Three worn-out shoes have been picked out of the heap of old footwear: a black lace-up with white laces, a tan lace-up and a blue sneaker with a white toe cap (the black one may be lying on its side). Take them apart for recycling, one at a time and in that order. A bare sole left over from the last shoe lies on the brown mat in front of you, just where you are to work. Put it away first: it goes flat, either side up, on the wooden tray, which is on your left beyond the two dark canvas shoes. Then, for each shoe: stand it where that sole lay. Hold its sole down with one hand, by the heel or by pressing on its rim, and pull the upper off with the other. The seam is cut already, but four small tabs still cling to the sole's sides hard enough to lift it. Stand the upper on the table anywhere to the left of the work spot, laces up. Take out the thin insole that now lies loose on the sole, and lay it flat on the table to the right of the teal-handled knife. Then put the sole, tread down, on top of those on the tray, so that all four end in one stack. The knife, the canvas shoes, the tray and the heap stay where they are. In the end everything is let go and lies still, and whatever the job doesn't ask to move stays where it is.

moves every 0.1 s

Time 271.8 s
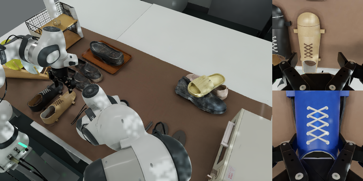C553 R465736375511598516589498455072e499605277 L403710407489598483589502455087e355615316

R494503502 L503501500
R494503502 L503501500
R494503502 L503501500
R494502501 L503501500
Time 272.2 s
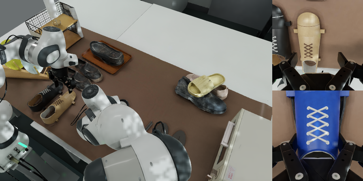C553 R465736376510598517589499455072e499606278 L403710407489598483589502455087e355615316

R496501499 L503501500
R497501498 L503501500
R499500498 L502501500
R500500498
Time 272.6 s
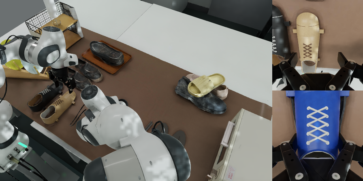C553 R463737376510598518589499455072e499606278 L404710407490598482589501455087e355615316

R501500498
R501500498
R501500498
R501500498
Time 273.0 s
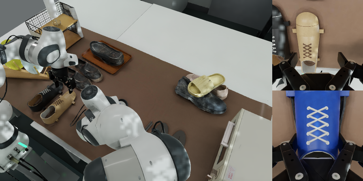C553 R463737376510598518589499455072e499606278 L404710407490598481589500455087e355615317

R501500498
R501500498 L501499501
R501500498 L501499501
R501500498 L501499501
R501500498500500500515 L501499501
R501500498500500500515 L501499501
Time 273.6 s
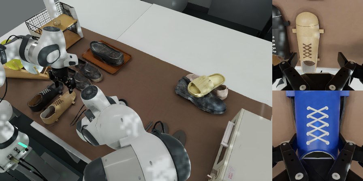C553 R463737376510598518589500455074e499606278 L404710407491598481589500455087e355615317

R501500498500500500515 L501499501
R501500498500500500511
R502499499
R503498501
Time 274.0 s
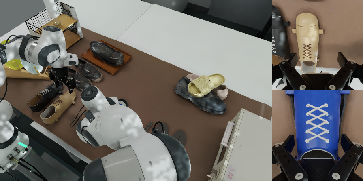C553 R463737375510598518589500455087e499606278 L404710407491598482589500455087e355615317

R502498501
R502499501
hold
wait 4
R498496496 L513503493
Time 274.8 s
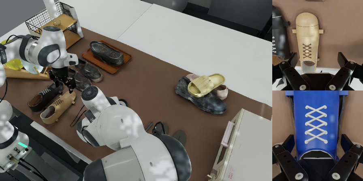C553 R464737376510598519589500455087e499605277 L404710407491598482589500455087e355615317

R496492491 L526505486
R494488487 L538507480
R495489487 L531505484
R492490481501500499500 L533505483
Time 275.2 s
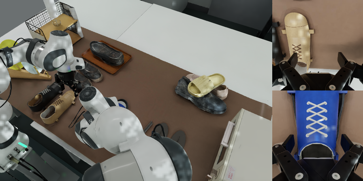C553 R463735374510598519590500456087e499605275 L411712402489598482588501453087e356616316

R489492475502501499500 L535506483
R485493469503501498500 L541507480
R488494475503501499500 L531506485e499492515
R487493473505501498500 L533505484e500491516
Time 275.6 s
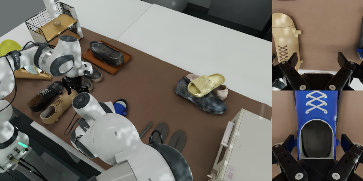C553 R460733367511597521589499455087e498603270 L421714397489598483588502453087e357615317

R487492470507500498500 L535505482498497499500
R484492468507500498500 L539506480498498499500
R486493472506500498500 L533505483
R488492476506500498500 L529504485
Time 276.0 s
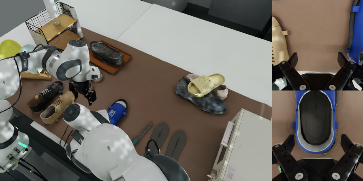C553 R455732358515595526589499455087e498601262 L431716391489598483588501452087e358614321

R490492481506500499500 L525503488499497499500
R490493483505500499500 L523502489499497499500
R491494485504500500500 L521502490499497499500
R491495487504499500500 L518501491499497499500
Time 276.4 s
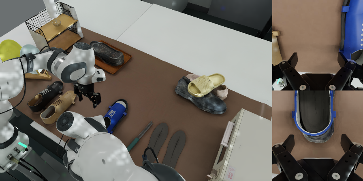C553 R453731353516594529589499454087e498601257 L437717388489598482588501453087e360614323

R492495490503499500500 L515501492499497499500
R492495492503499500500 L513501493
R492495493503500500500 L512501494
R492495493503500500500 L512501494
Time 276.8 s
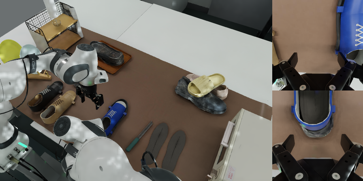C553 R452731350517594531589499454087e498600255 L440718387490598482588501453087e361614324

R492495492503500500500 L512501494
R493495494 L510500495
R494494497 L507500496
R495494499 L505499497
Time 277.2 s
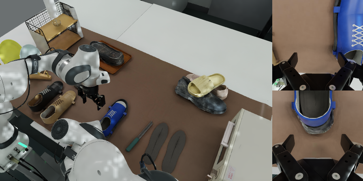C553 R451731349517593532589499454087e497600254 L442718386490598482588501453087e362614324

R496495500 L504499497
R496496499 L504499497
R496496499 L504499497
R496496499 L503499498
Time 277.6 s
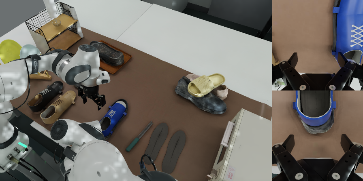C553 R451730349517593532589500454087e497600253 L442718386490598482589500454087e362614324

R498497500 L502500498
R500498500
hold
R502500501
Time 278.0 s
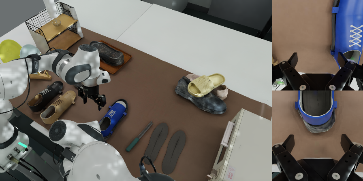C553 R450729348517593533589500455087e498600252 L443718385491598481589500455087e362613325

hold
hold
hold
hold
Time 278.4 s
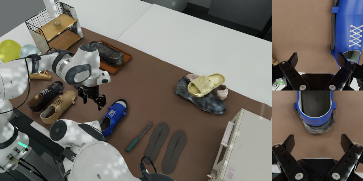C553 R451729349517593533589500454087e498600252 L443718385491598481589500455087e362613325

hold
L513500493
L526500486
L535500482
L540499482
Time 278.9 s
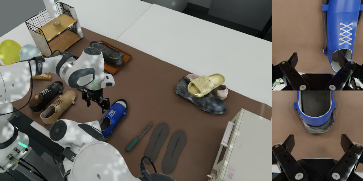C553 R451729349517593533589500454087e498600252 L450718380491598482589500455087e364614325

L542499484
L535498489
R501508504 L529506490
R503515508 L524514491
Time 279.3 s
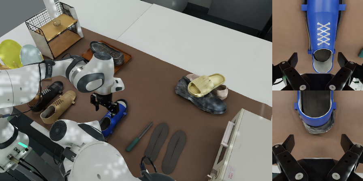C553 R451729349517592534589500455087e498600253 L461719374492598481589499455087e369616327

R505521510 L514525493
R504526511 L507530498
R501526512 L502532504502499502500
R498521510499500503500 L499524508503499502500
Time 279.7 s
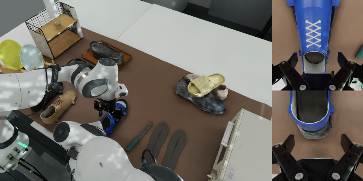C553 R454733350519592534589498455087e497601256 L464724370492597479589497455087e372618327

R496517510499500503500 L497523509503500502500
R495513510499500503500 L496521509503500501500
R495512510499501503500 L496521509503500501500
R495511511500501503500 L496521509503501501500
